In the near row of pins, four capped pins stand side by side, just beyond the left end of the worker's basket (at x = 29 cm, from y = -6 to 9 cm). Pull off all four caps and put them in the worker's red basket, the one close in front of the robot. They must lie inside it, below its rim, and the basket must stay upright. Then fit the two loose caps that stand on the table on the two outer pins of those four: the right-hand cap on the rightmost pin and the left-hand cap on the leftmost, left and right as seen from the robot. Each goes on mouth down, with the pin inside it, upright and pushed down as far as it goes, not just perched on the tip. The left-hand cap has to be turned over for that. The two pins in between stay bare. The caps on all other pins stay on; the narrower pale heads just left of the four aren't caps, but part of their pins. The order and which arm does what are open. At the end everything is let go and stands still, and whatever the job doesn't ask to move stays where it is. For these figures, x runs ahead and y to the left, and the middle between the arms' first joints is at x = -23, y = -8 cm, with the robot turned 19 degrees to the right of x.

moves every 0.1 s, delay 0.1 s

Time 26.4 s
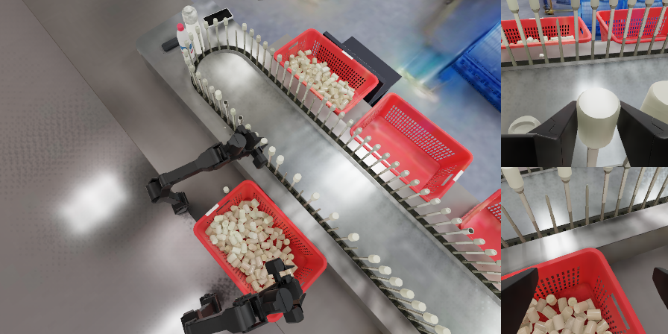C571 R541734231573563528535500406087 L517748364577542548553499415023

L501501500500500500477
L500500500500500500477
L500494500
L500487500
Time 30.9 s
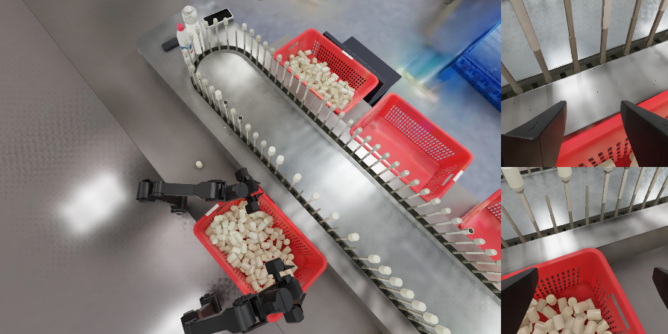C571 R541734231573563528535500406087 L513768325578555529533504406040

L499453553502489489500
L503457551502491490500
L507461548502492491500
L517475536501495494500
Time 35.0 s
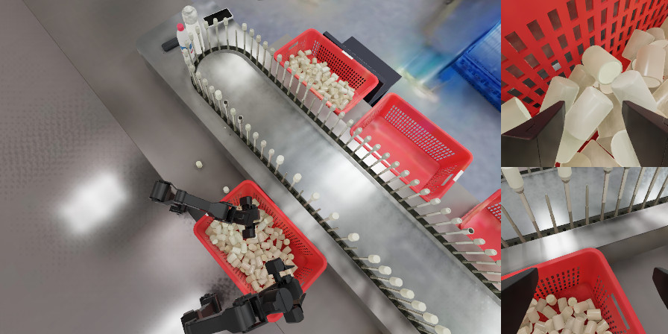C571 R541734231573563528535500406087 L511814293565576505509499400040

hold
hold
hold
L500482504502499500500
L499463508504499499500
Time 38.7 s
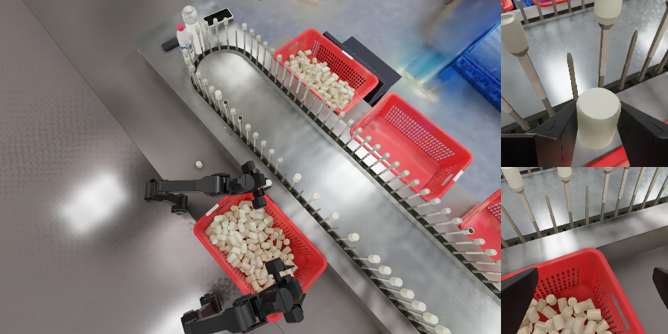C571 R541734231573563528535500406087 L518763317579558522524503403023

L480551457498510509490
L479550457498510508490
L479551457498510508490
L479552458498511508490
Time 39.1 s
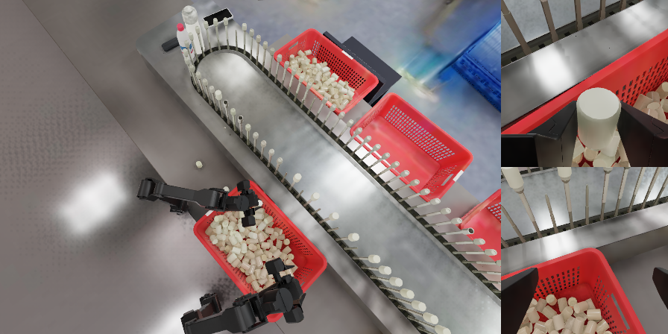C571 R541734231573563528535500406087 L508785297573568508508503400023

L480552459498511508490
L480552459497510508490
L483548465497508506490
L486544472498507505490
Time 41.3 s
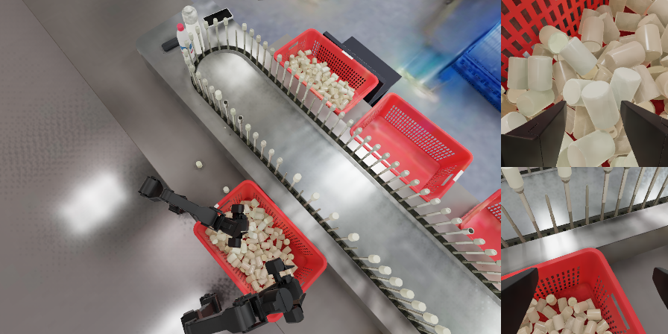C571 R541734231573563528535500406087 L497803283564577499491506401040

L472459543505494498500
L469463546502491497500
L466471549498487496500
L464476550496485496500
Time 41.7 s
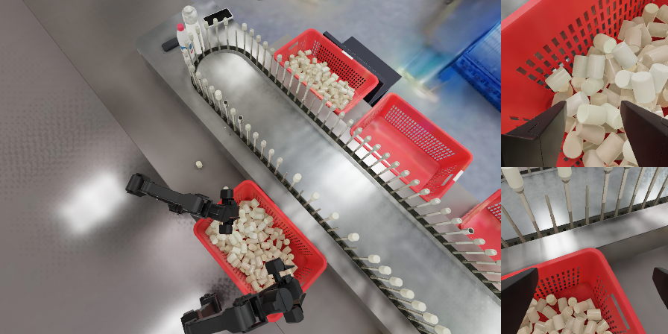C571 R541734231573563528535500406087 L485788302566575509503510401040

L462486551493482495500
L460493553492480495500
L460506552493478496500
L460514551495477496500
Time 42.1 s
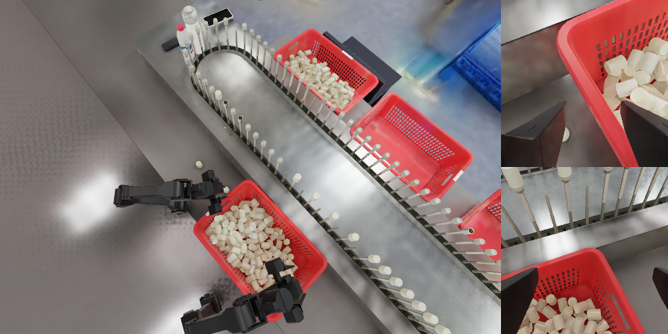C571 R541734231573563528535500406087 L468785325566571523535498406040

L462526548499477497500
L464532546502477498500
L466537544503479499500
L465539544504479499500
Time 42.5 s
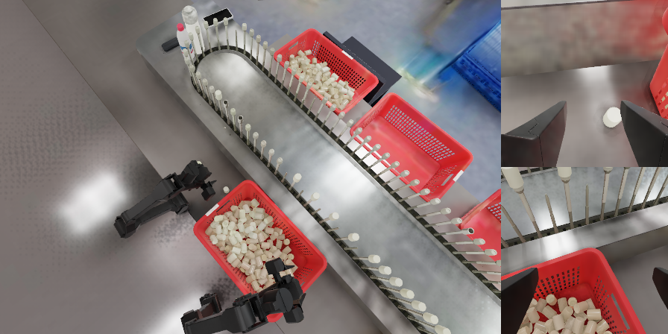C571 R541734231573563528535500406087 L455796342559569542560497420040

L465541541504481499500
L465542540504481499500
L466540537504482498540
L469536534505485498540
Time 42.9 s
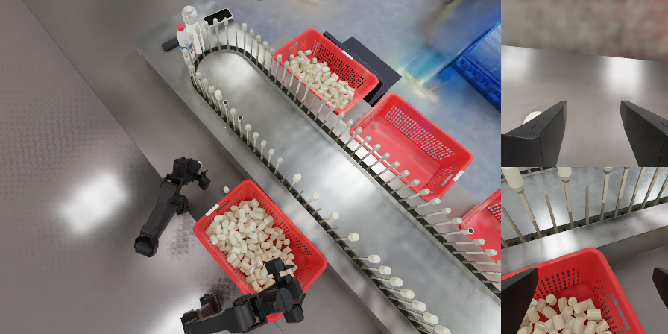C571 R541734231573563528535500406087 L441812358547564561579501438054

L475527525504489499532
L482520517504492499510
L491510508502496499500
L497504503
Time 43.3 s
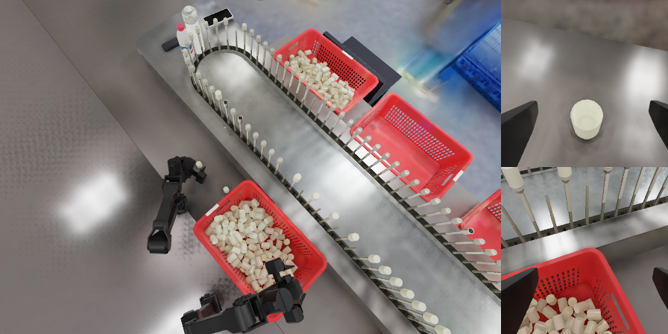C571 R541734231573563528535500406087 L433821366540561568586501449083

hold
hold
hold
hold
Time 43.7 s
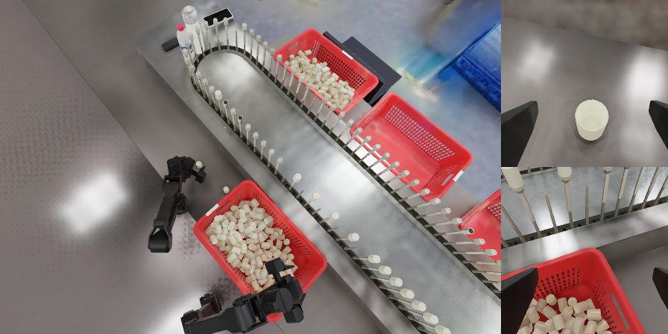C571 R541734231573563528535500406087 L433821366541561568586500448083

L500509502499501501500
L500519504498501502500
L500521506499501501464
L501520505499501500464
L501510503500501500477
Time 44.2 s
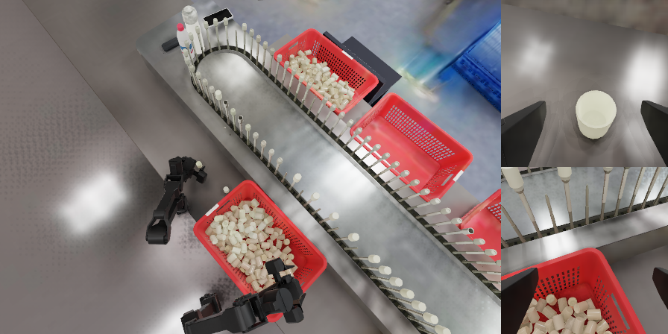C571 R541734231573563528535500406087 L433829367541563566585500447049

L501503501
L500499501501500500507
hold
hold
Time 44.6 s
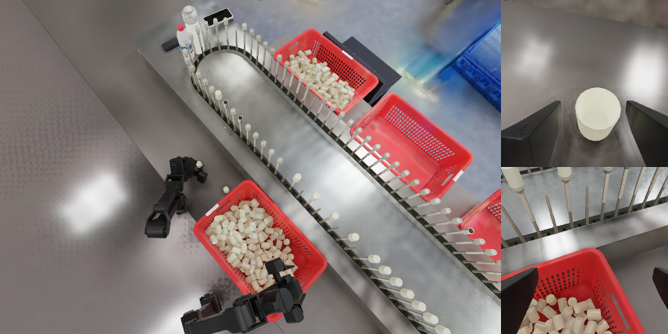C571 R541734231573563528535500406087 L434830367541563566584501446047

hold
hold
L500500500500500500460
L500500500500500500460
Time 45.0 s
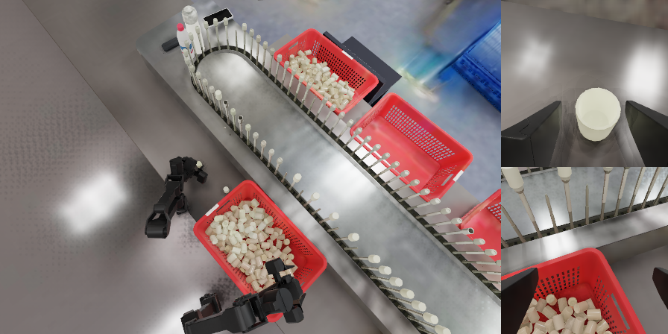C571 R541734231573563528535500406087 L434830367541563566584501446033

L499500500500500500467
L500500500500500500477
L500500500500500500477
L500500500500500500477
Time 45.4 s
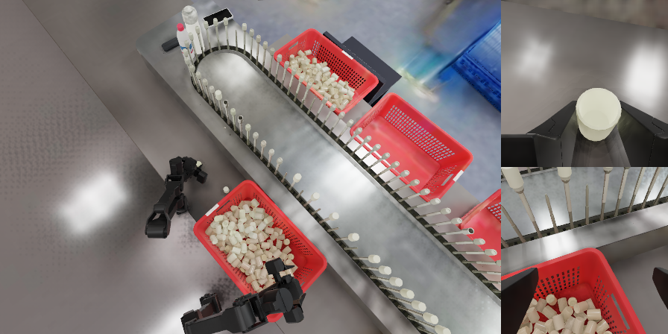C571 R541734231573563528535500406087 L434830367541563566584501446023

L501493500501501501490
L503486500502502501490
L512475502512510508490
L520468504521518515490
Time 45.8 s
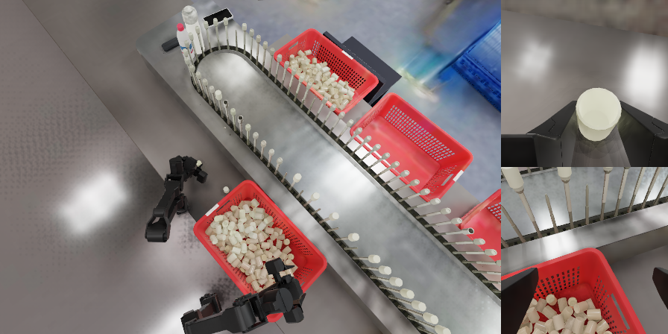C571 R541734231573563528535500406087 L436825368543560567581507442023

L526463505529523521490
L527461505533523522490
L530459504535521523490
L530458503536519523490
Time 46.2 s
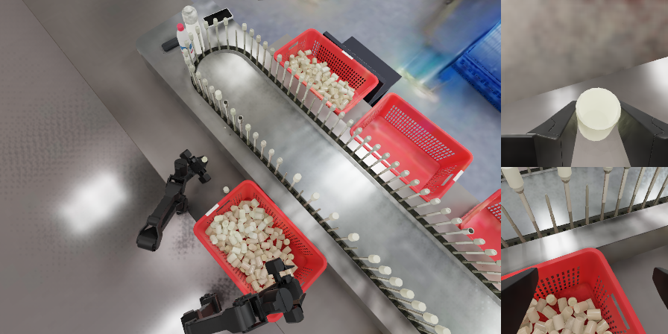C571 R541734231573563528535500406087 L447810370551543574550555434023

L530456502537517522490
L529456502538515522490
L530455501539513522490
L530455500539511522490
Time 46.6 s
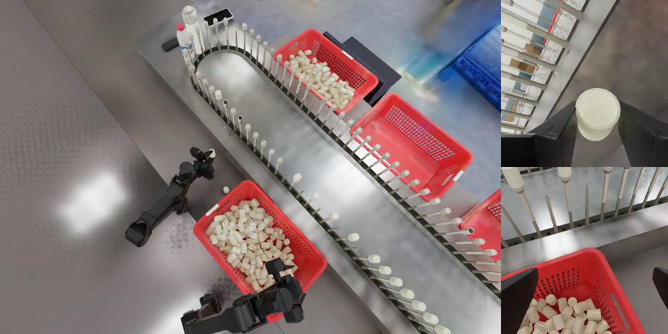C571 R541734231573563528535500406087 L459793371559519578514593466023

L531454499540508522490
L532454499541507521490
L532454499542505520490
L532453499543504519490
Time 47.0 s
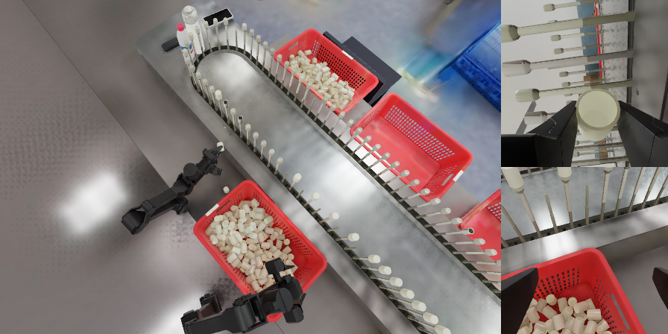C571 R541734231573563528535500406087 L472775371567493574484596522023

L533453497544501518490
L533454498544500517490
L535455497544498517490
L536456498545497516490
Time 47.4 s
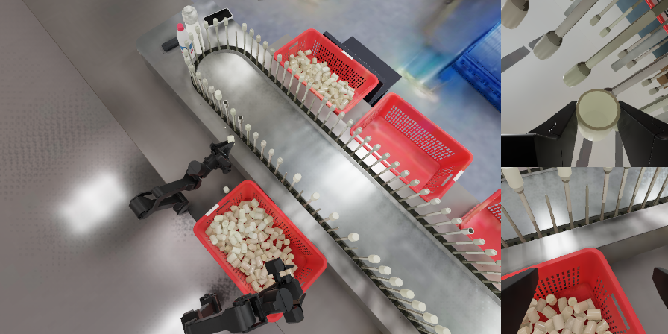C571 R541734231573563528535500406087 L486757370573469560466559573023

L536461498542496513490
L534465500539495511490
L528474501529495508490
L523481501522496505490
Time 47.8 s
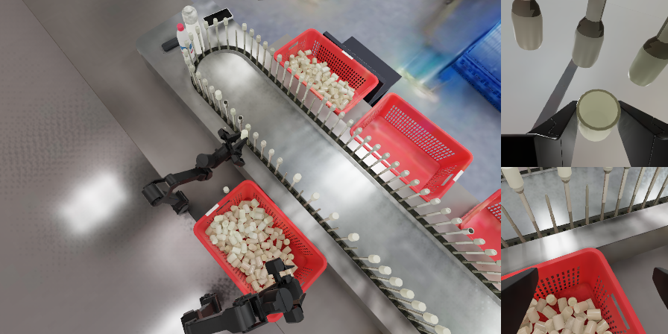C571 R541734231573563528535500406087 L500743370577453543456508589023

L512491501511498502490
L504497500504500501490
hold
hold
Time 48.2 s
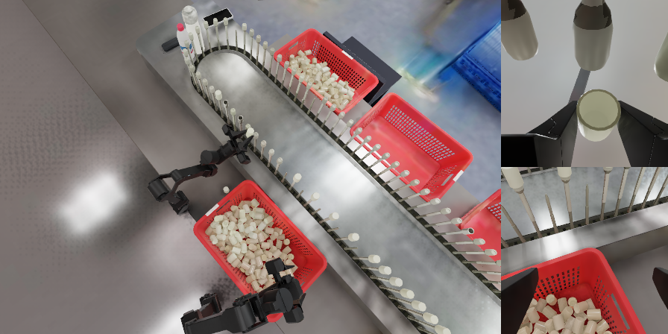C571 R541734231573563528535500406087 L503741370578451539454499589023

hold
hold
L507500503
L514501505
L516500505
